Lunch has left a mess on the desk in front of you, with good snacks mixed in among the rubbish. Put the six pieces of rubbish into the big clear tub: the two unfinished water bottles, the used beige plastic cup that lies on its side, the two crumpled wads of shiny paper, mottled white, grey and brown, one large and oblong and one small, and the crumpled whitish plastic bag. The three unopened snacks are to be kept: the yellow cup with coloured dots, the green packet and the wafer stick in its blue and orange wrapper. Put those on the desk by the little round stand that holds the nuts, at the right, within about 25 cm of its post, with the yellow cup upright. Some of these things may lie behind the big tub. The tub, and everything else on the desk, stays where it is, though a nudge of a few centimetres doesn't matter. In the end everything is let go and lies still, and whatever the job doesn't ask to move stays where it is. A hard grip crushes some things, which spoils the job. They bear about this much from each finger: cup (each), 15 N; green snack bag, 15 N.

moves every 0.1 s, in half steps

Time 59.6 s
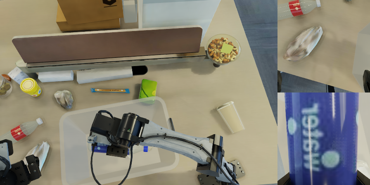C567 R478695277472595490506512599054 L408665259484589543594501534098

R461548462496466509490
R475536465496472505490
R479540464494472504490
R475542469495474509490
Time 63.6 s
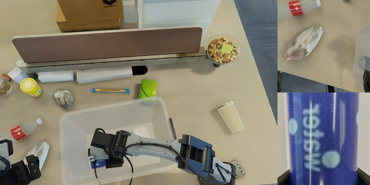C567 R469733269470593479478515596073 L408665259484589543594501534098

R501502503501502498525
R503498510
R503494514
R503494514
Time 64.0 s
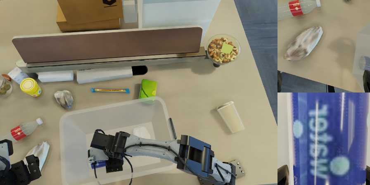C567 R469733268471593478478516596085 L408665259484589543594501534098

R495474518506504502500
R488452521506502507500
R480412524506502511500
R471378530507502515500
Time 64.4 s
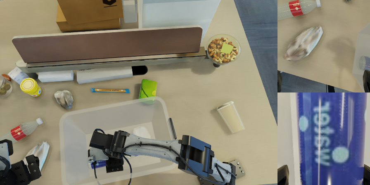C567 R470729268474594478479517596085 L408665259484589543594501534098

R486352537509506516500
R503336544509510516500
R527330547511516515500
R517360539512514520500
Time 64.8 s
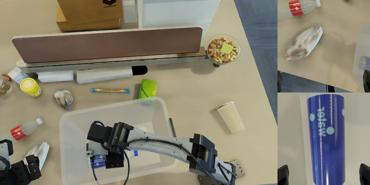C567 R473715271476595479483517597085 L408665259484589543594501534098

R528360539514518518500
R551366539514522514500
R570356546515530512500
R581348552518534515500
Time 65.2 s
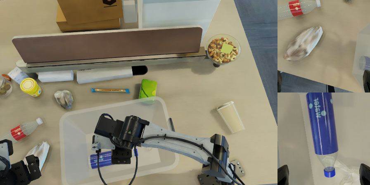C567 R482697275473595486493513599085 L408665259484589543594501534098

R591354552518536513500
R598368552518538513500
R604380553519538512500
R599402549517536511508
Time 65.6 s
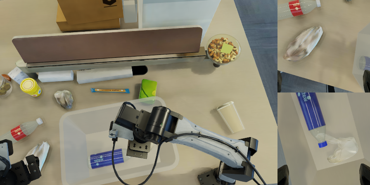C567 R498680281469595496511507599087 L408665259484589543594501534098

R595422543514532508508
R591442537511528504500
R567462528508520501500
R569468526508520501500
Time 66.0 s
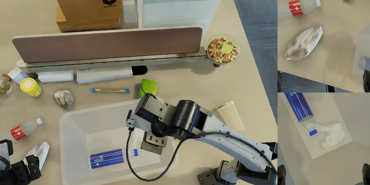C567 R510672285468595503523504597092 L408665259484589543594501534098

R577470527508522501500
R595466532510524502500
R574466524511520504500
R575474522509518504500
